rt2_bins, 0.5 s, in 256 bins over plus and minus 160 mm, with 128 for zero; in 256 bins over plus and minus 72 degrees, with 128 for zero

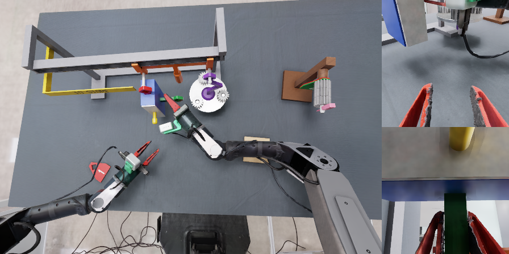R 488 100 150, 76 65 1, 1 -1 100, 18. L 326 177 75, 73 -64 -24, -67 -74 -2, 36. Camera 304 -8 717, 15 7 -99, -2 -100 -7

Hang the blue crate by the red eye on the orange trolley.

0 135 128 122 128 128 127 247 128 128 128 128 128 128 162
